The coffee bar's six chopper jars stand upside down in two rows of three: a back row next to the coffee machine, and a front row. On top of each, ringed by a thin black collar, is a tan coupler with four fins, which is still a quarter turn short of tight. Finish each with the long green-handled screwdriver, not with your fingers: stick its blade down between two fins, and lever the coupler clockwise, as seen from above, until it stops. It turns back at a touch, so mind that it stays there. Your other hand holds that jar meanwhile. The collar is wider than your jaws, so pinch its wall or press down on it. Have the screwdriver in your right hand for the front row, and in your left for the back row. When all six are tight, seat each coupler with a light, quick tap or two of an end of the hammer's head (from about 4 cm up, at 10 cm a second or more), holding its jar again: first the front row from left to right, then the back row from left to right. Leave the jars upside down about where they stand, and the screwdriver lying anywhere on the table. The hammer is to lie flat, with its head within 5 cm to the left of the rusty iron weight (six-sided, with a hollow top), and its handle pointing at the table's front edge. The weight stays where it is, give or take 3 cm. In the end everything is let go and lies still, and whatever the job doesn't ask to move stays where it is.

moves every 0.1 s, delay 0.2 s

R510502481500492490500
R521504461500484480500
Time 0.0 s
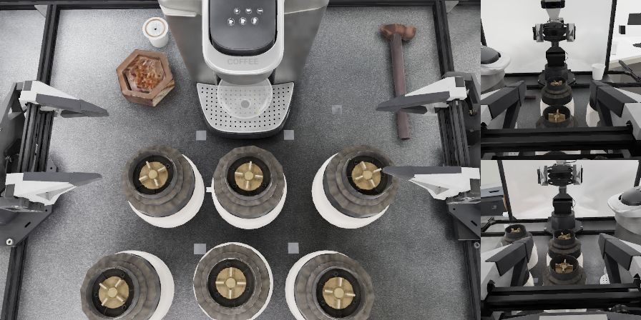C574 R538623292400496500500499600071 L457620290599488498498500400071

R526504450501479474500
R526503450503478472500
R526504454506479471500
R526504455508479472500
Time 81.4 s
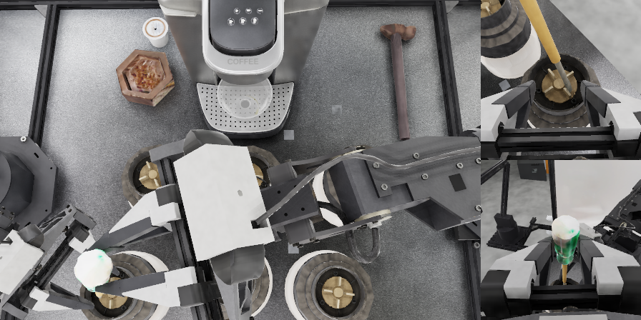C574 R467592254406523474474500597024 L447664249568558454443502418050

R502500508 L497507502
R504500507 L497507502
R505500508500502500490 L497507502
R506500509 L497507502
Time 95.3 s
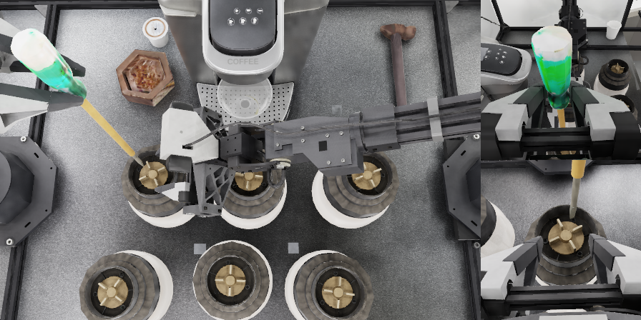C574 R463663292419558500500500600050 L460594296594533506506502400024

R502506500
R503507500
R502505500
R503505499
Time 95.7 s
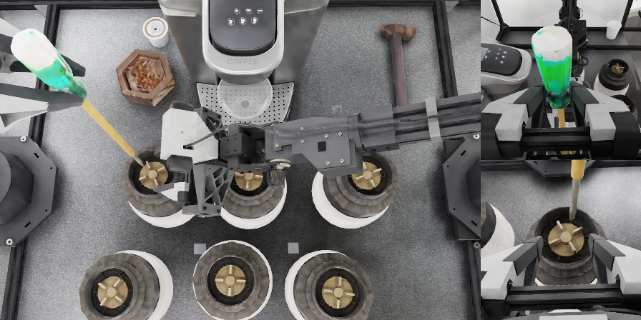C574 R463663292418557500500500600050 L460594296594533506506502400024

R503505499
R503506500
R502504500
R501503499
R502504499
R502505499
R502506499
R502504499
R502504500
R502504500 L506506503500499500490
R502506499 L511510507500498500490
R502504500 L513514509
R502504499 L508512507
R502504499 L504511504
R502505499 L501512501
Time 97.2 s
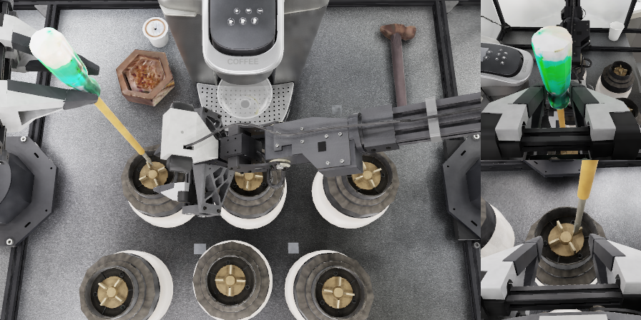C574 R463663292418557500500500600050 L463597298594533507507501400024

R502504500 L500513501
R502504500 L499509500
R502505500 L499507500
R502504499 L499508500
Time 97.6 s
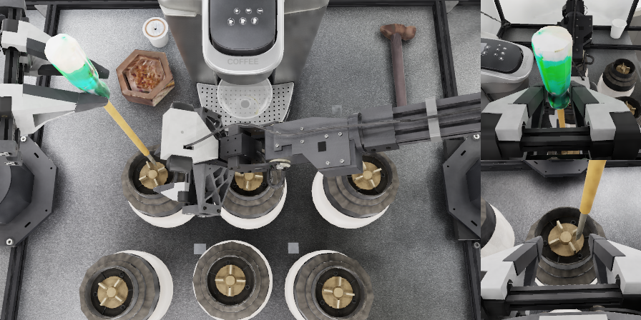C574 R463663292418557500500500600050 L464600298594534507507501400024

R502504499 L499509500
R502504500 L499508500
R502504499 L499505500
R502504500 L499503500
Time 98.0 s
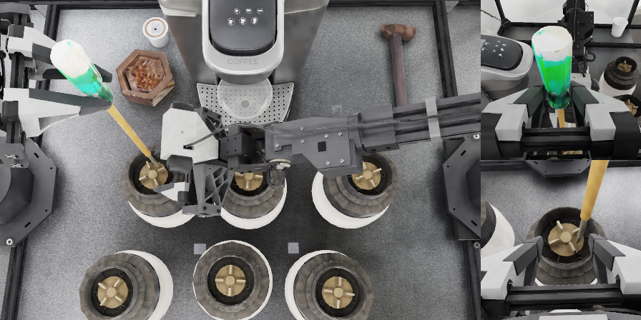C574 R463663292418557500500500600050 L464603299594533508508501400024

R502504500 L499504500
R502504499 L499503499
R502504500 L499504499
R502504499 L499504500
R502504499 L500504500
R502504499 L500503500
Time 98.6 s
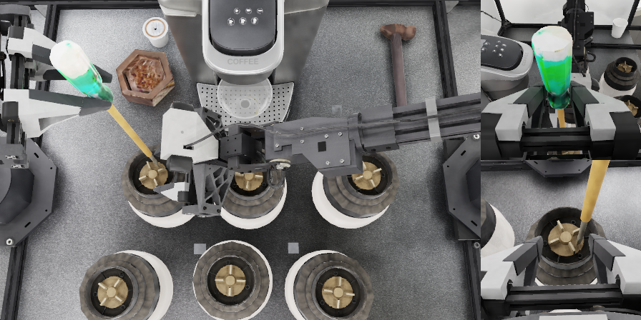C574 R463663292418557500500500600050 L464603299594533508508501400024

R502504500 L500502500
R502504500 L500503500
R502504499 L500503500
R502504500 L500503500
R502504500 L500499500
R502504499 L501495500
R502504499 L503496498
R502504499 L505497497
R502504499 L506498495500502500490
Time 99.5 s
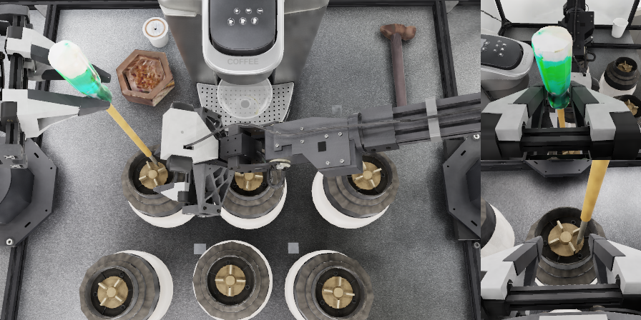C574 R463663292418557500500500600050 L464603299594533508508501400024

R502504499 L507498494
R502504499 L506498494499502500490
R502504500 L506498493499503500490
R502504500 L506498492499503501490
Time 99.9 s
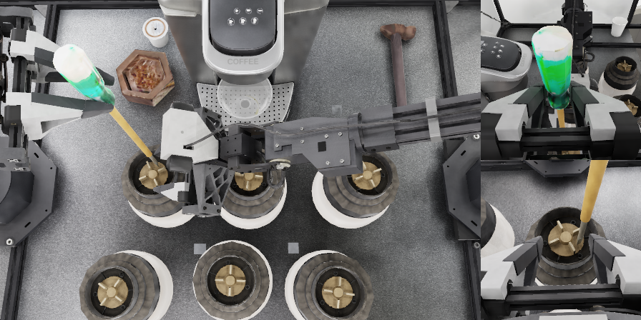C574 R463663292418557500500500600050 L465603298594533507507502400024

R502504499 L506498492
R502504499 L504497492498502500490
R502504499 L503497492498502500490
R502504500 L502497494
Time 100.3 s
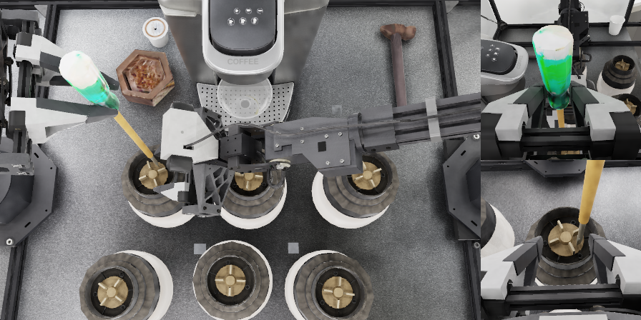C574 R463663292418557500500500600050 L466603296594534505504504400024

R502504499 L502497494
R502504499 L502498495
R502504500 L502498496
R502505500 L502498496
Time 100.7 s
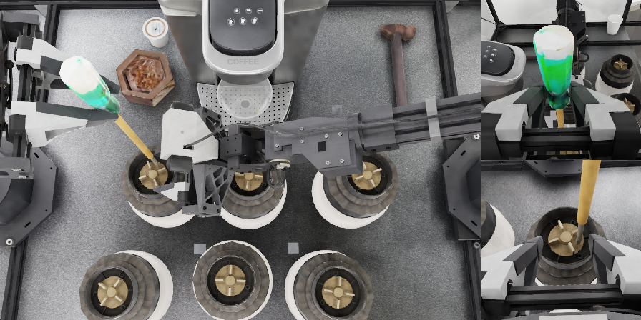C574 R463663292418557500500500600050 L466603295594534505504504400023

R502504499 L502498496
R502504500 L501497497
R502504500 L501497498
R502505499 L500497500
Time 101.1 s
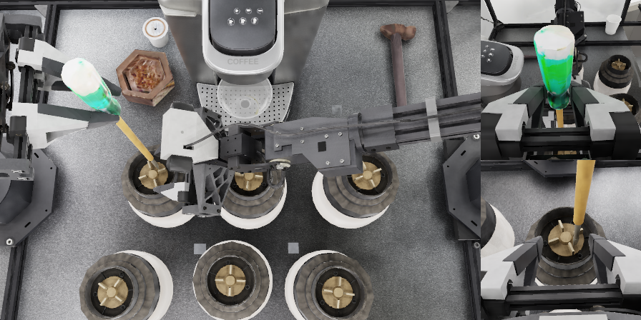C574 R463663292418557500500500600050 L466603295594535504503503400023

R502504500 L500497500
R502504499
R502504499 L499498500
R502504499 L499498500
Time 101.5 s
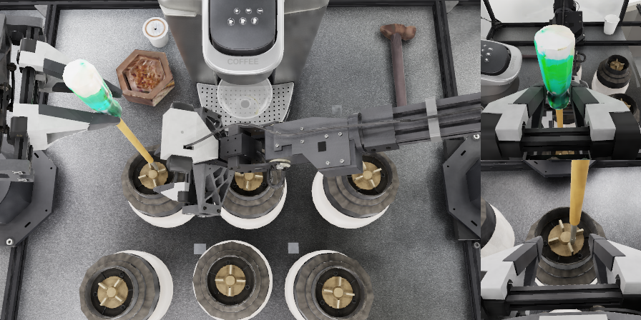C574 R463663292418557500500500600050 L467603294594535504503502400023

R502504499 L499498500
R502504499 L499498500
R502504499 L500498501
R502504500 L500498501
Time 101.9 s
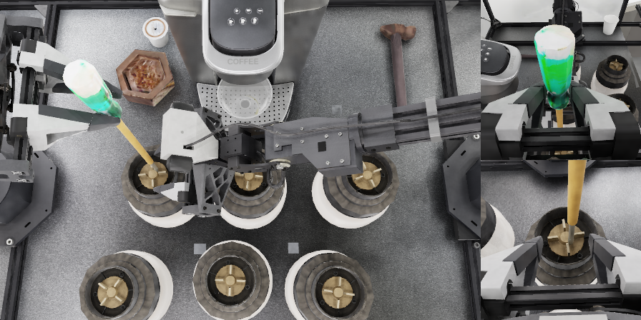C574 R463663292418557500500500600050 L467603294594535503503501400023

R502504500 L499498501
R502505499
R502504499 L500498501
R502504500
R502504500
R502504499 L502499500
R502505499 L505499499500501500490
R502504500 L507500497
R502505500 L507501496500502500490
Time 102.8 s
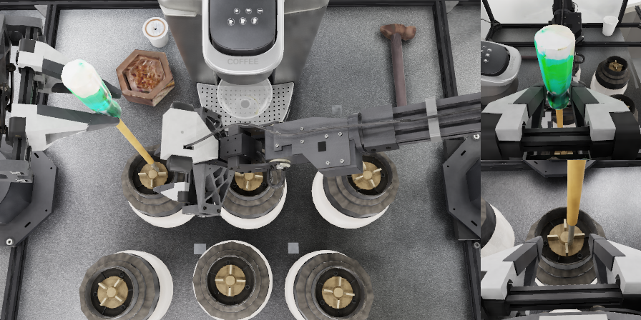C574 R463663292418557500500500600050 L467602294594534503502501400023

R502505500 L505501496
R502505499 L503501495
R502505499 L501501494500502500490
R502505499 L500501494
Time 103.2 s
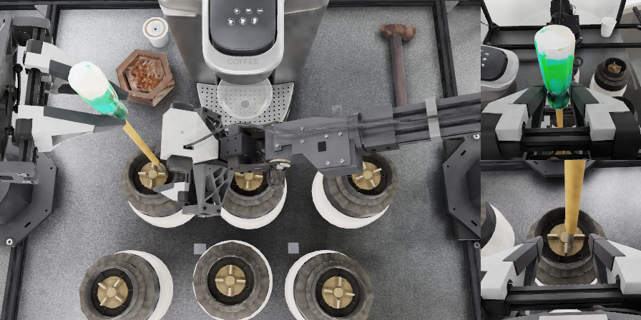C574 R463663292418557500500500600050 L469602293594534502501502400023

R502505499 L499502495
R502505499 L498501495500502501490
R502505500 L497502496
R502505499 L496502496
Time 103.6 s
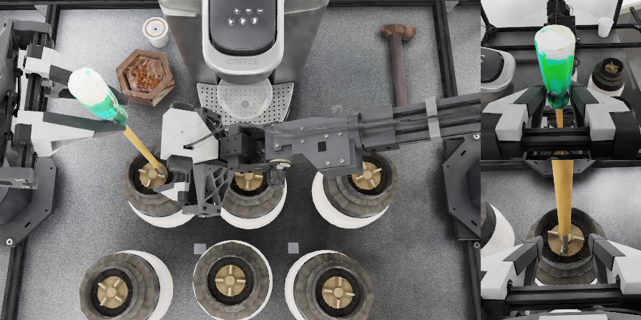C574 R463663292418557500500500600050 L469602292594533500500502400023

R502505500 L495502497
R502505499 L495503496
R502505500 L495503497500501501490
R502505500 L495505495
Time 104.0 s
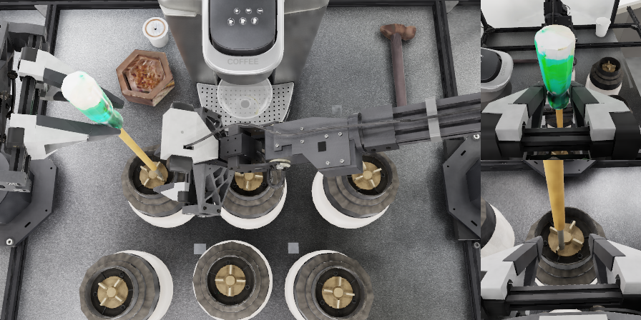C574 R463663292418557500500500600050 L467601291594533499499502400023

R502505499 L497506497
R502505499 L498508497
R502505499 L499509499
R502505499 L499508499
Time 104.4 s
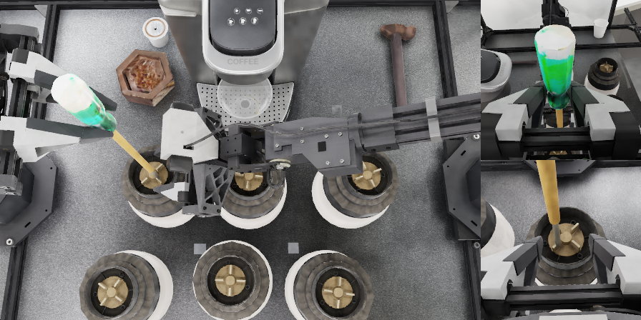C574 R463663292418557500500500600050 L466600290595532499498502400023

R502505500 L500507499
R502505499 L500507499
R502505500 L500506499
R502505499 L500505500
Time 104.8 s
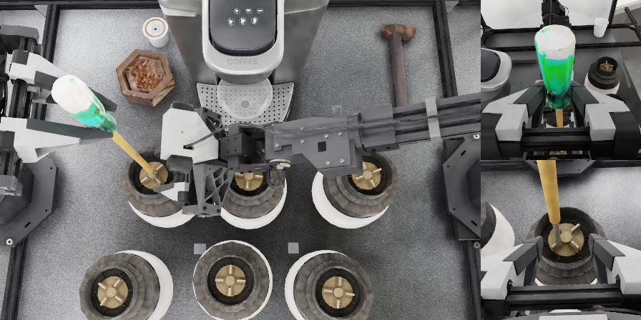C574 R463663292418557500500500600050 L466601289594533499498502400023

R502505500 L500503500
R502505499
R502505499
R502505499
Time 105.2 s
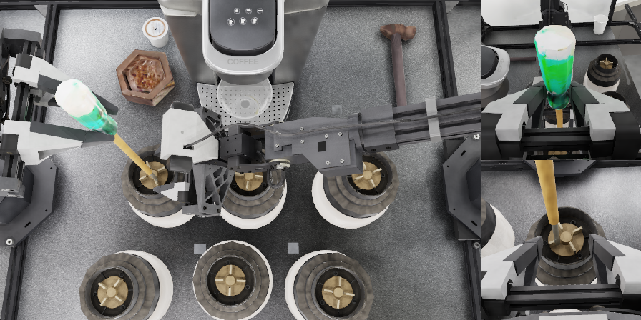C574 R463663292418557500500500600050 L466602289594534498498502400023

R502502499 L500493500
R501500500 L500487500
R501488499 L500482500
R503478499 L501478500
R515470499 L503471501
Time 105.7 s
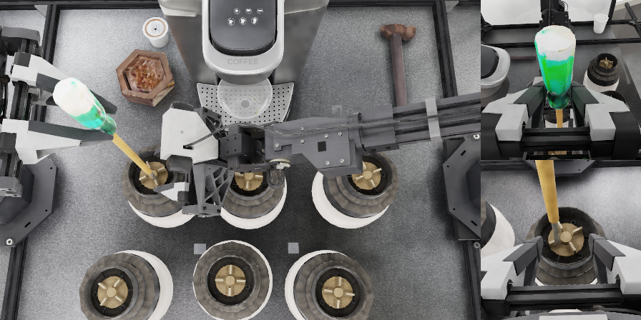C574 R463663292419558500500500600050 L466600289594535498498502400023

R526462499 L506466501500500498490
R536466499500501503500 L512473503500499496490
R540476498500500503500 L519483507500498494490
R540484498500500503500 L521490509500497494490
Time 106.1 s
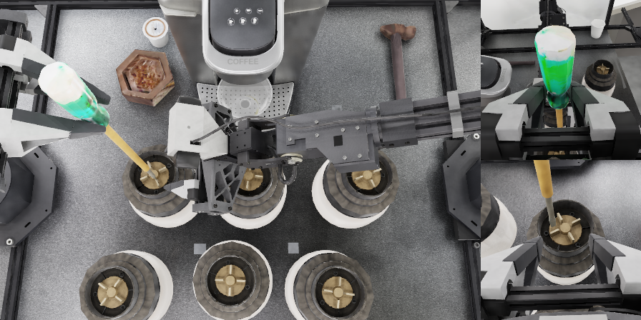C574 R471658293421561500500500600050 L467592289594534498497501400023

R540485497500500504500 L523491509501497493490
R541486497500500503500 L523492509501497493490
R540487496499499503500 L522491509500497493490
R540492496499499503500 L523493510500497493490
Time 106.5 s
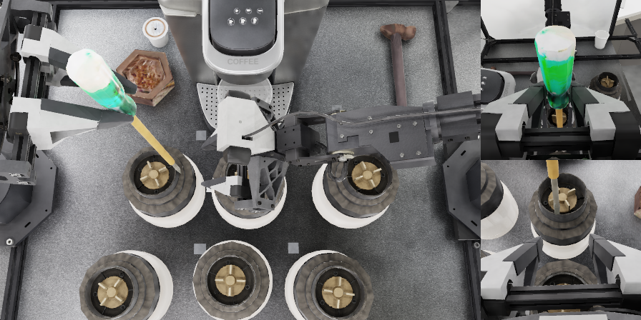C574 R485656293421561501501500600050 L475592291596529500499502400023

R538495496 L524492509500497493490
R532496496 L521492508500498493490
R518501497 L520495508500498494490
R508506497 L518496508500498494490
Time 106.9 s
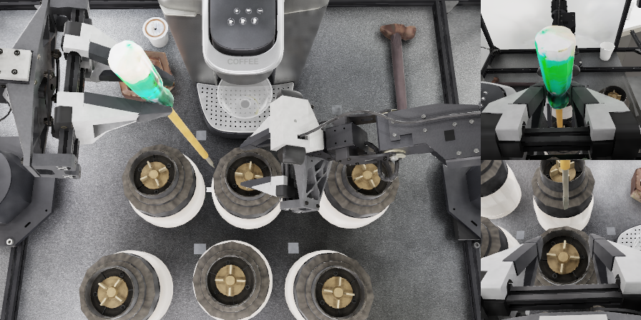C574 R498656292420560500500500600050 L483592293597525502501501400023

R503508497 L517497507501498495490
R500505497 L510496506501499496490
R499502497 L507498505
R499500497 L506499505
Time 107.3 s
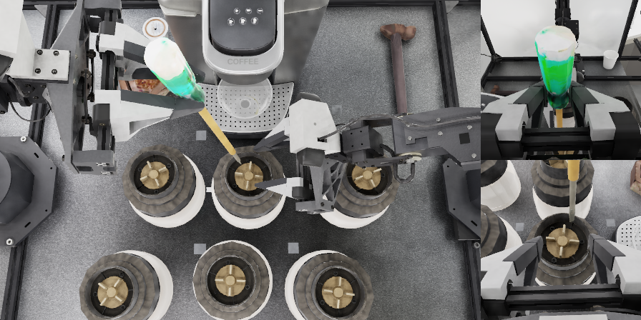C574 R501658292419559500500500600050 L489593294598521503503501400023

R499500497 L506501505
R499500497 L506502505
R499500497 L505502505
R499499498 L504502504
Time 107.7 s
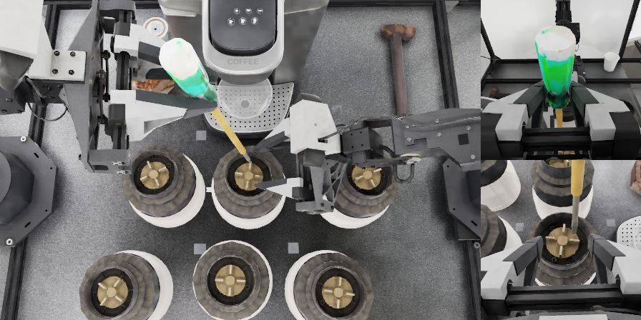C574 R501659292419559500500500600050 L492595295598520503503501400023

L504501504
L502499504
L500497504
L499496504
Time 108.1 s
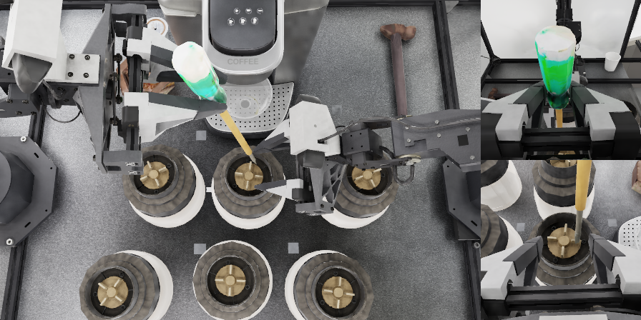C574 R501659292419559500500501600050 L494597295598520503503501400023

L498496504
L498496504
L498496503
L498496501
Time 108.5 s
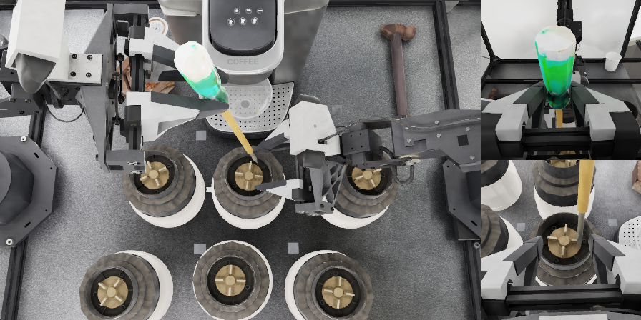C574 R501659292419559500500501600050 L494597295598519503503501400023

L498496501
L498497500
hold
hold
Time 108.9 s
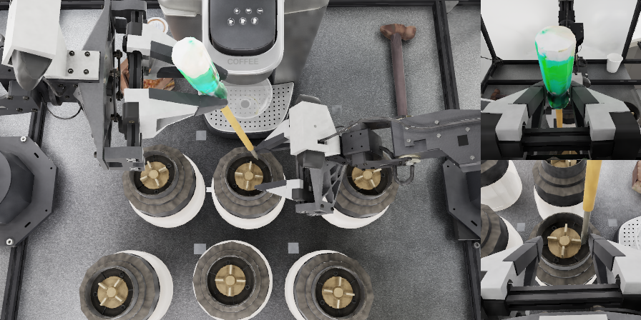C574 R501659292419559500500501600050 L494596296598519504503501400023

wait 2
R500506499 L500505494500501500490
R500511499 L500509489500502500490
R500512498 L500509489
R502513498 L500510490
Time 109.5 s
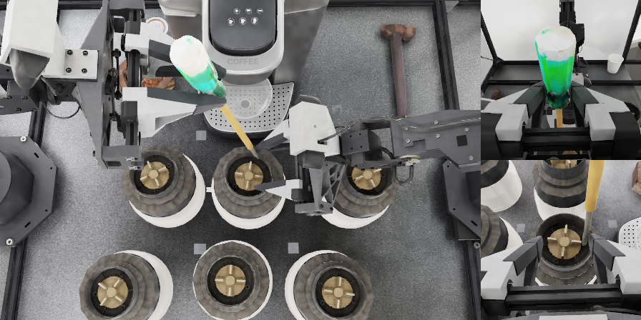C574 R501659292419558500500500600050 L494596296598518504504502400023

R503513499 L500510494
R504513500 L500511496
R504510500 L500508496
R503507500 L500507496
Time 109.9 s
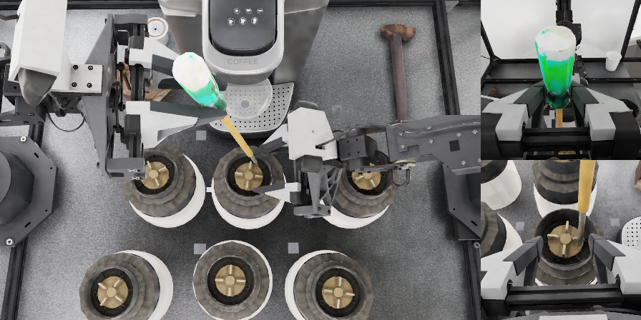C574 R501663291418558499499500600050 L494600294598518503503502400023

R503506500 L500508496
R503505500 L500509496
R503505500 L500507496
R503505500 L500505496
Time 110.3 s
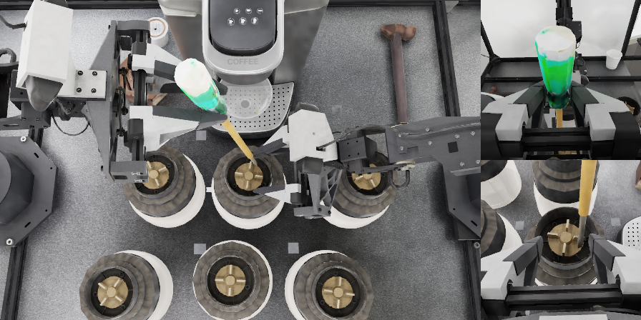C574 R501663291418557499499500600050 L494603294598518503503502400023

R503506500 L500503496
R503505500 L500502496
R502504500 L500503496
R502504500 L500502496
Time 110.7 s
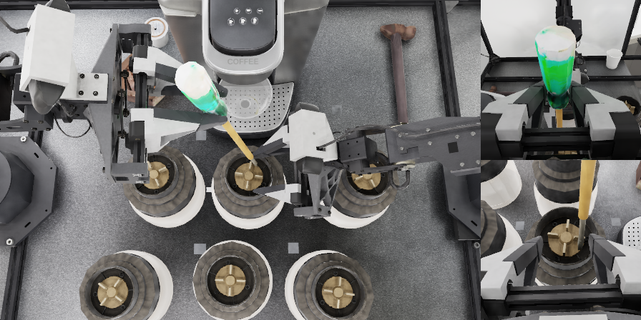C574 R501663291418557499499501600050 L493603294598518503503502400023

R502504500 L500502496
R502504500 L500502497
R502504500 L500501498
R501503500 L500502499
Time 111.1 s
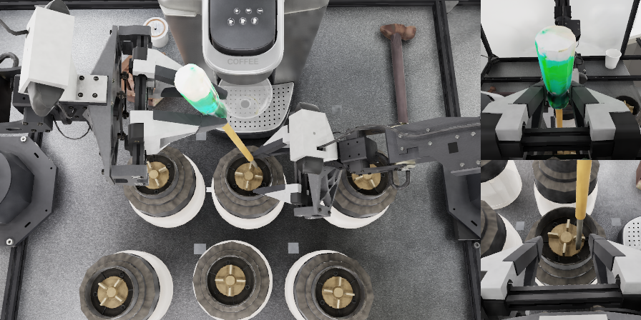C574 R501663291418557499499501600050 L493603294598518502502502400023

R501503500 L501502499
R502504500 L500501500
R502504500
R501503500
R502504500
R501503500
R502504500
R502504500 L501498499
R502503500 L501495499
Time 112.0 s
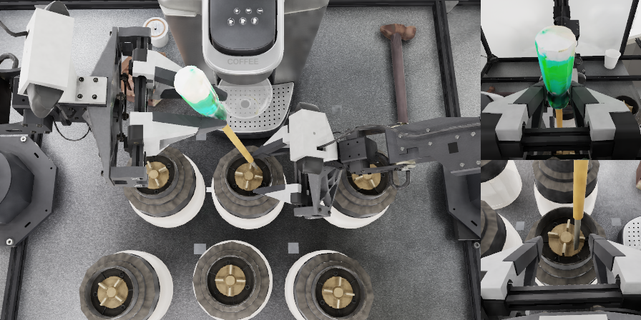C574 R501663291418557499499501600050 L493603293598518502502502400023

R502504500 L501496496500502500490
R502504500 L501498494
R502503500 L502497493499502499490
R502503500 L502496493
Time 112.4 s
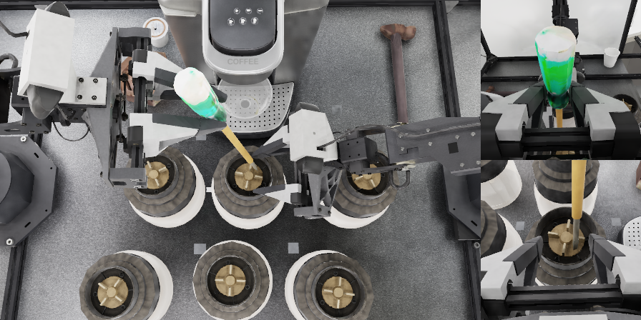C574 R501663291418557499499501600050 L493603293598519501501502400023

R501503500 L502496494500502499490
R501503500 L502496494
R501503500 L501496494
R502504500 L501496494500502499490
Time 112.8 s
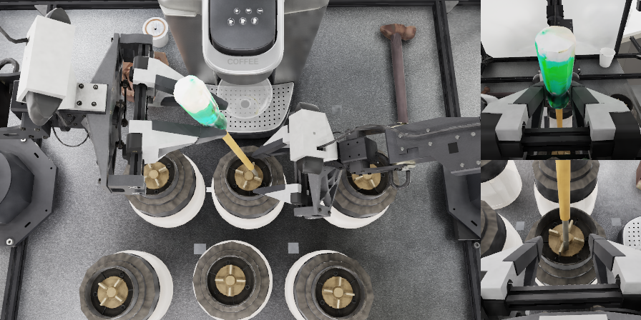C574 R501663291418557499499501600050 L493603291598519500499502400023

R502504500 L500496494
R501503500 L500496496
R502504500 L500496497
R501503500 L500496498
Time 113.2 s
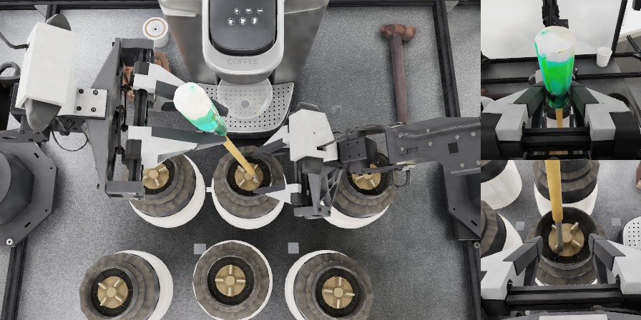C574 R501663291418557499499501600050 L493603289598519498497502400023

R502503500 L500496499
R502504500 L500496500
R502504500 L500497500
R501503500 L500496500
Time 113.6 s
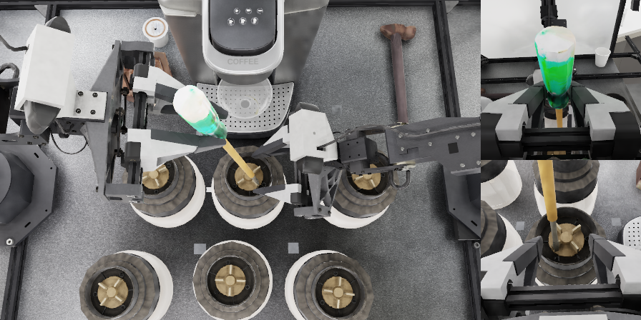C574 R501663291418557499499501600050 L493603288598519497497502400023

R502504500 L500497500
R502504500 L500497501
R502503500 L500496501
R501503500 L500496501
R502504500 L500497501
R502504500 L501497501
R502503500 L500498500
R501503500 L500497501
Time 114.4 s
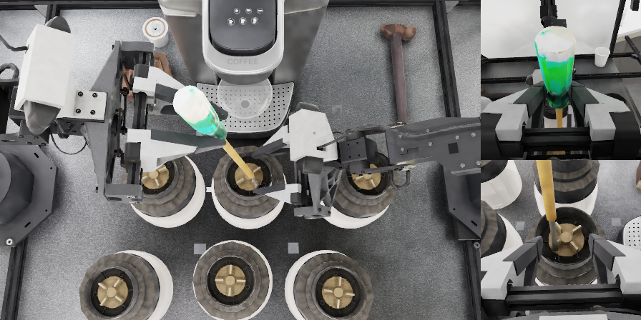C574 R501663291418557499500501600050 L493603288598519497497501400023

R502504500
R502503500
R501503500
R502504500
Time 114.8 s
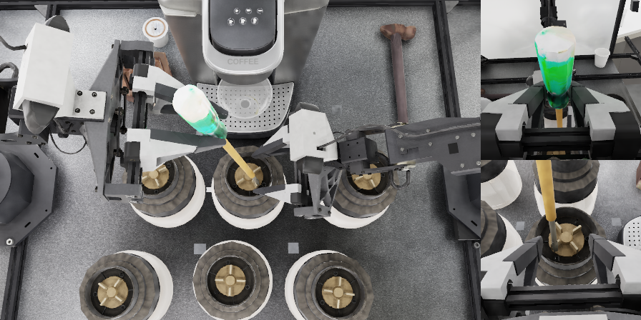C574 R501663291418557499500501600050 L493603288598518497497501400023

R502504500 L498500499
R502503500 L495500498500501500490
R501503500 L494500498
R502503500 L493502498
